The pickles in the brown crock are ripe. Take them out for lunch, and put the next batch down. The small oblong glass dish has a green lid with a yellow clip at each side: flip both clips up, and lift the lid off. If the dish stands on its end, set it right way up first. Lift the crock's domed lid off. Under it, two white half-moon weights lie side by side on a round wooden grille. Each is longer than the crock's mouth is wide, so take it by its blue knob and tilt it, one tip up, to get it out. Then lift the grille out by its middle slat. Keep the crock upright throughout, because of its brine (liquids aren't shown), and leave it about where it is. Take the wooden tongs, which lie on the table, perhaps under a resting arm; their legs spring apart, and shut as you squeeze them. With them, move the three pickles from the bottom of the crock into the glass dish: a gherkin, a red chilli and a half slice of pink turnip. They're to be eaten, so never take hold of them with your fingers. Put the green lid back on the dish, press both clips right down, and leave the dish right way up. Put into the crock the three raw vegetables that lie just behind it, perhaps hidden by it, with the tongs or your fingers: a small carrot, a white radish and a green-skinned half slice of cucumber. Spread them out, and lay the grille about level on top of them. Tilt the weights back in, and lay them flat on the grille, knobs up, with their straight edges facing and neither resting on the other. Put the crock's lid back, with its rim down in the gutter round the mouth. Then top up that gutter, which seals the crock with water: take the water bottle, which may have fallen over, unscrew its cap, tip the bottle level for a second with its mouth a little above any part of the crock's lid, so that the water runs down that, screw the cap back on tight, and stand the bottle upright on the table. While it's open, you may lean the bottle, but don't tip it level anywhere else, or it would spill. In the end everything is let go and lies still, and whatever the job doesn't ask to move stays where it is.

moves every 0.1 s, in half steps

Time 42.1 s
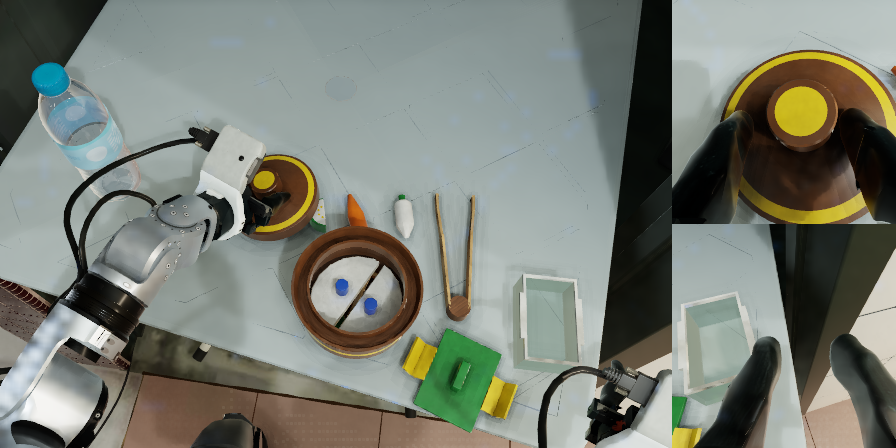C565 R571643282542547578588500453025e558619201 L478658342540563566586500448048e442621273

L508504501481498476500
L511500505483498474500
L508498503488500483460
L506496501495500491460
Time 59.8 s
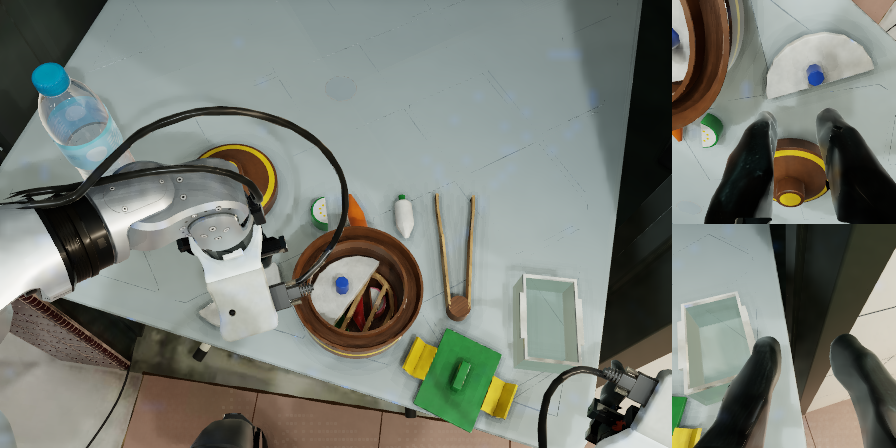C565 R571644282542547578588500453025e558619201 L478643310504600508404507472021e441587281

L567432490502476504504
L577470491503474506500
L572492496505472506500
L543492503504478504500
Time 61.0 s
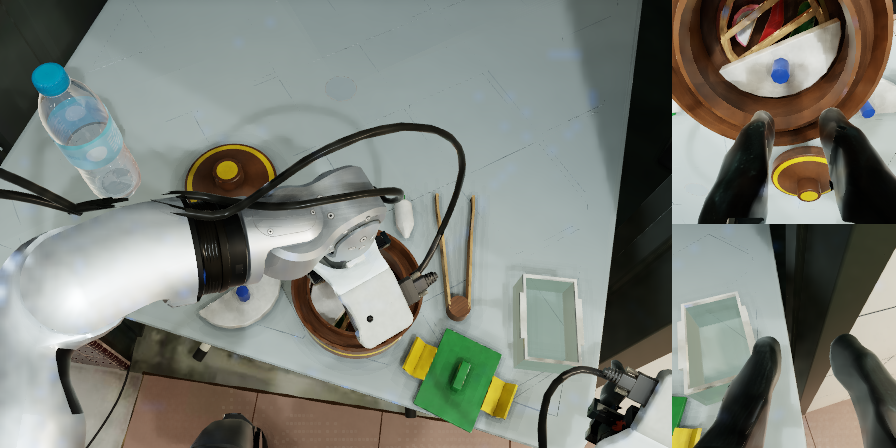C565 R571644282542547578588500453025e558619201 L499642308496599513413503450025e461584283

L515504504502494502500
L513504505502494502500
L506500503
hold
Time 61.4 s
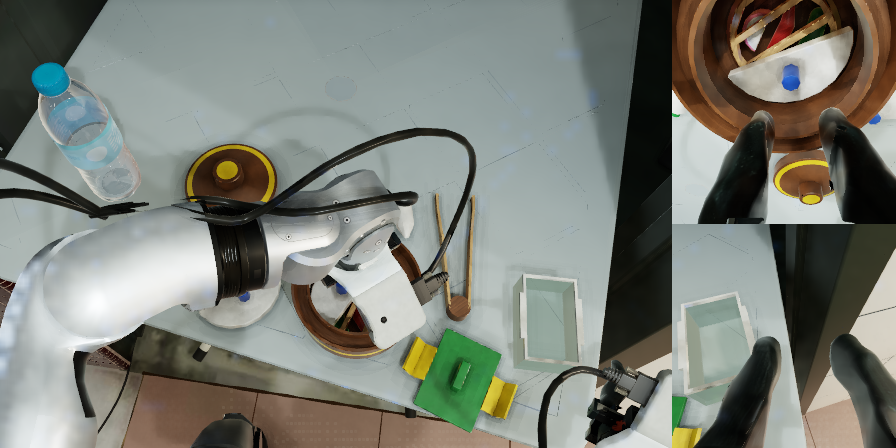C565 R571644282542547578588500453025e558619201 L501643308495599514415503448025e464585283

hold
hold
L500518504
L501538508502502502500
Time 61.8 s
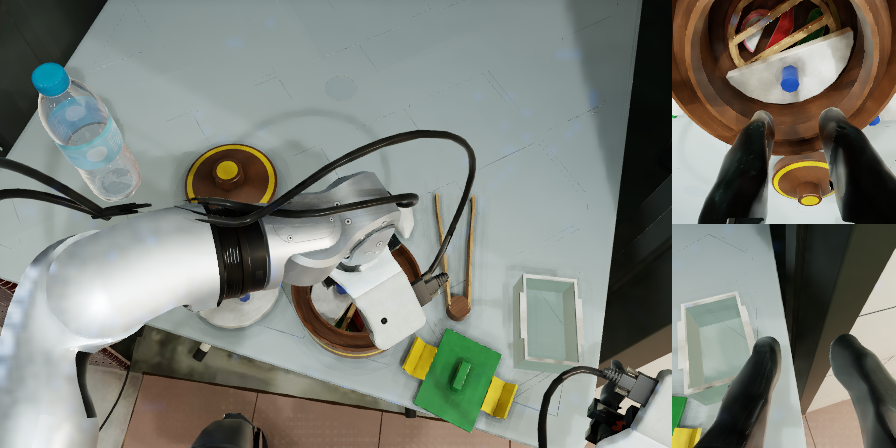C565 R571644282542547578588500453025e558619201 L501644308495599513415503447025e464586283

L499550508
L497546508
L497534508502502500500
L499528506
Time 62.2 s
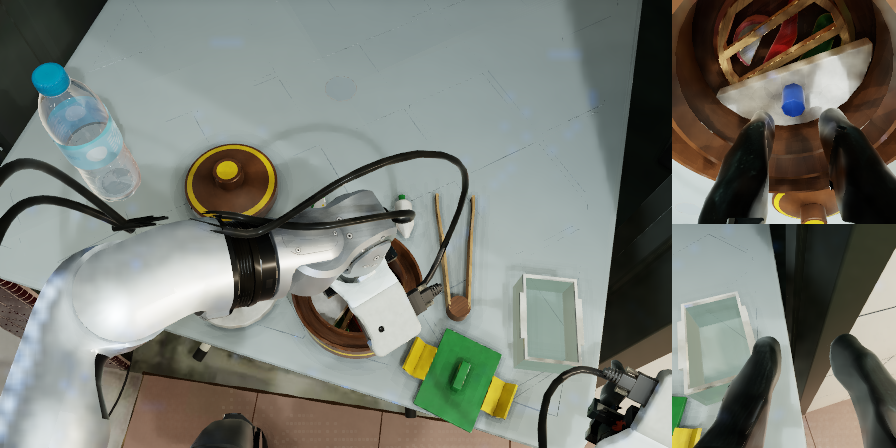C565 R571644282542547578588500453025e558619201 L501652308495599513415503448025e465591283

L498524504
L500522502
L498520502
L498520504
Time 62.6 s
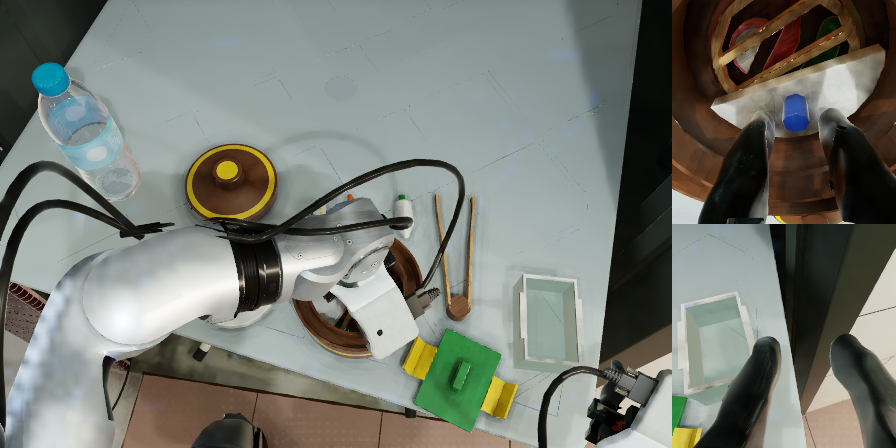C565 R571644282542547578588500453025e558619201 L501655308495599514415503448025e466593283

L498514502
L500514502
L498514502
L498512502502502502476
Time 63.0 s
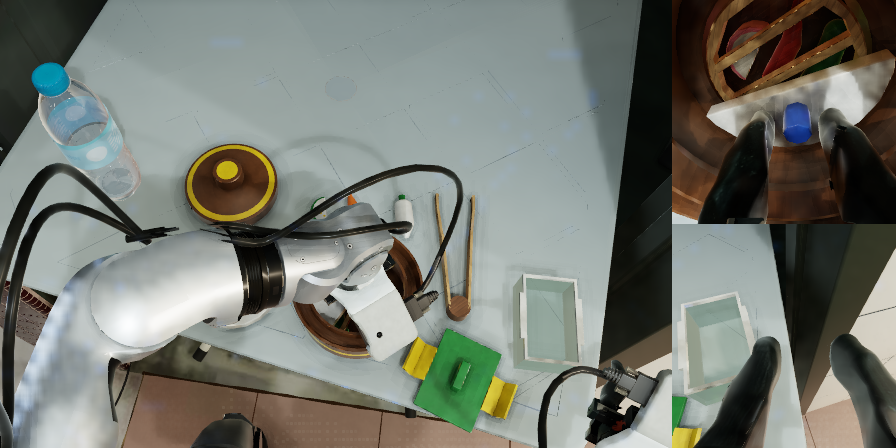C565 R571644282542547578588500453025e558619201 L501657309495599514415503448020e466594283

L498506502502502502476
L500504500500502502486
L500504500500502502486
L500504500500502502486
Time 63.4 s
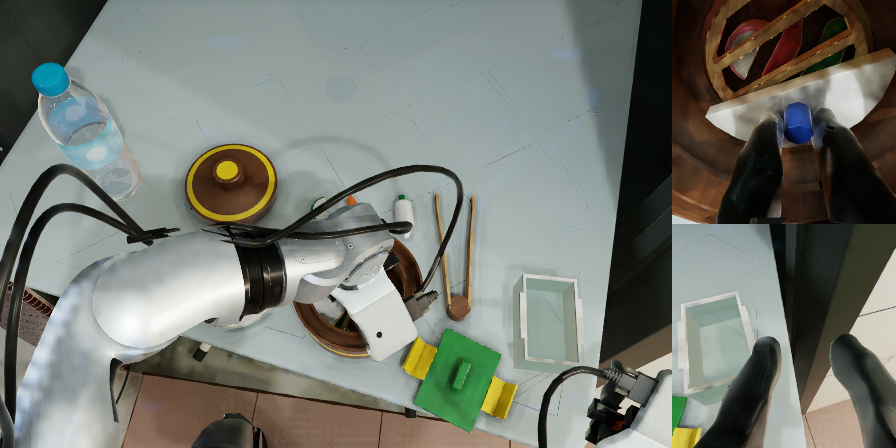C565 R571644282542547578588500453025e558619201 L501657309495599514415503448015e466595283

L498504500
hold
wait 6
L500490496511500493490
L499476492520500486490
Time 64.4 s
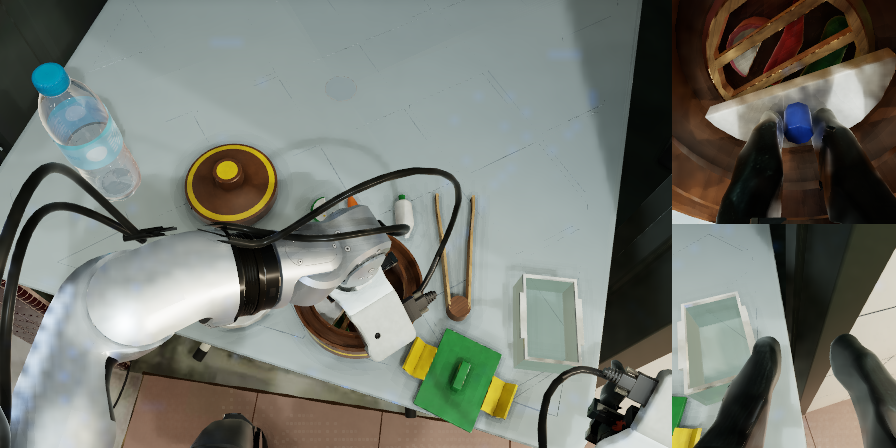C565 R571644282542547578588500453025e558619201 L501657308497599517415506448015e465594283

L500472486526502481490
L505474489532502478490
L505476491533502476490
L505476493533502476490
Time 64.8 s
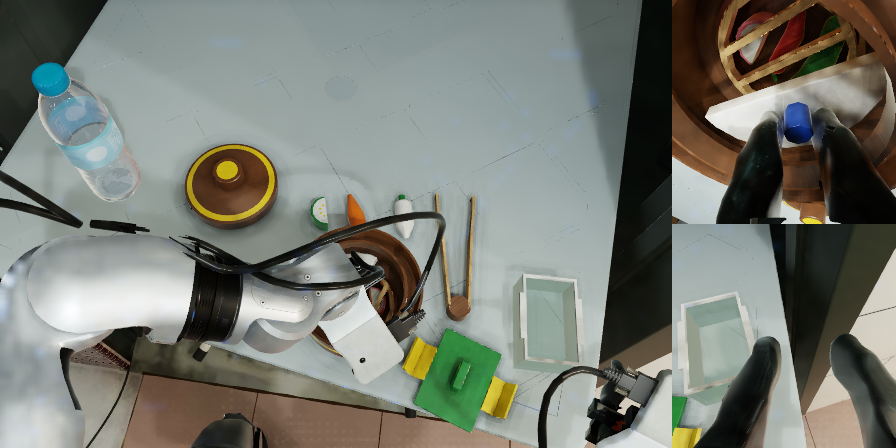C565 R571644282542547578588500453025e558619201 L500653307509594534417526451015e458591284

L506476495533502476490
L506476495533502476490
L504472498533502476490
L504470498533502476490
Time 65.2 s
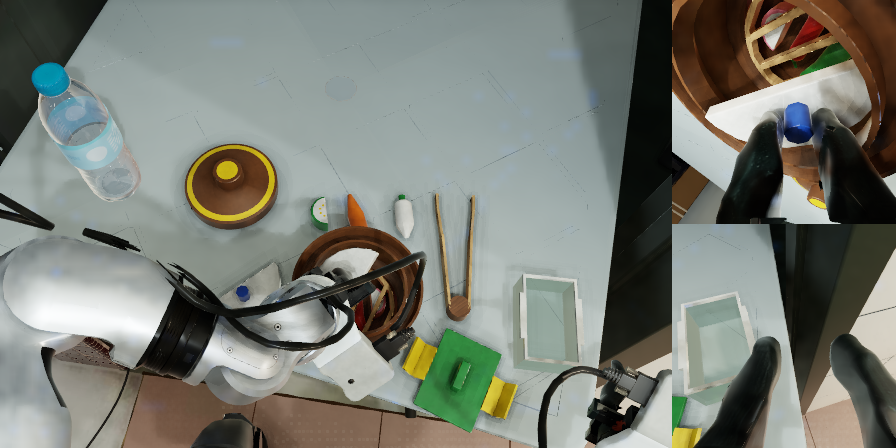C565 R571644282542547578588500453025e558619201 L500649306521584551422546458015e454591284

L506460497533502476490
L506452499533502476490
L508442501526500481490
L508438499517500486490
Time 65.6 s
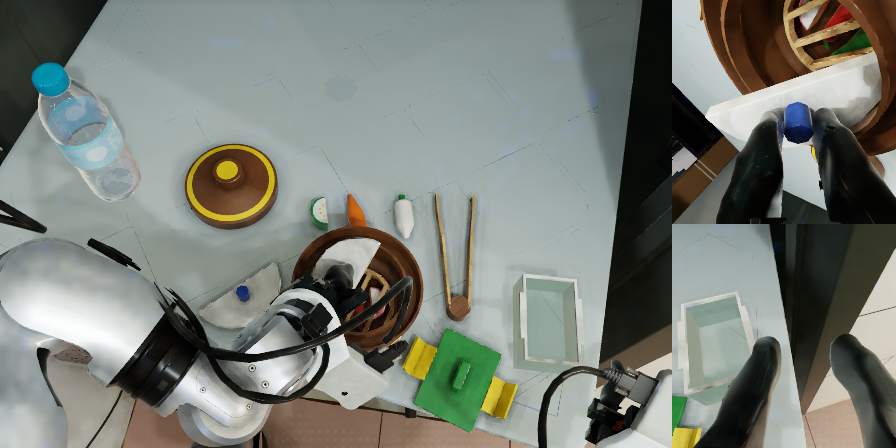C565 R571644282542547578588500453025e558619201 L501643306529572563427559466015e453592284

L508432499509502491490
L508430499504502496490
L502456498489508509490
L498482496476514519490
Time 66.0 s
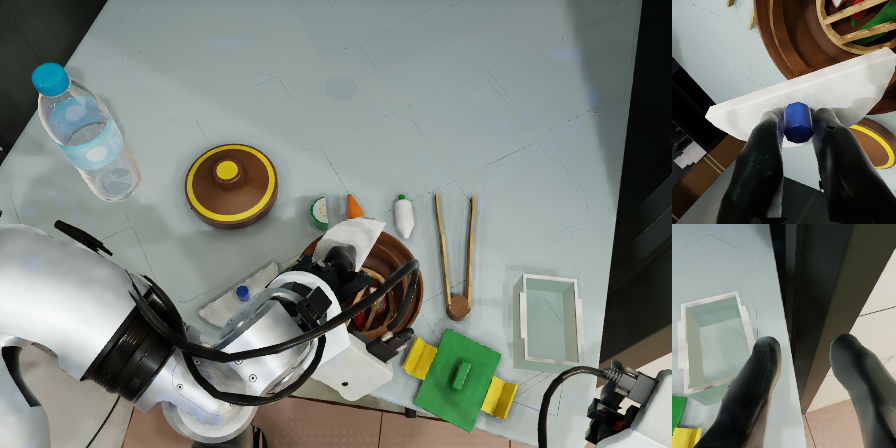C565 R571644282542547578588500453025e558619201 L501632306530572563426559468015e450584282

L471498507469518526490
L447500516469520528490
L432502524473518525490
L432506522476518523490
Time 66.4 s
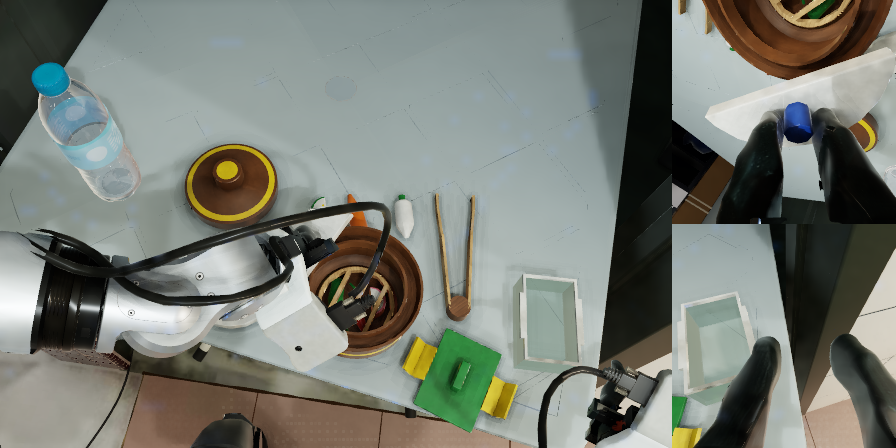C565 R571644282542547578588500453025e558619201 L490632310523585547416541466015e440578278

L430504524478516521490
L452500518485512514490
L450504520485512514490
L440508525484512518490
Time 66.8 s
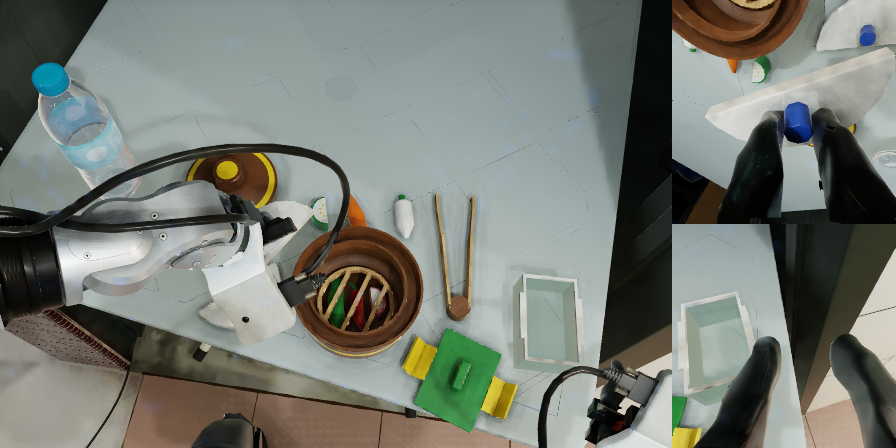C565 R571644282542547578588500453025e558619201 L481633314517592536410529468015e436577276

L425510533482512520490
L440536525482510520490
L456560517484510518490
L467574514484510518490
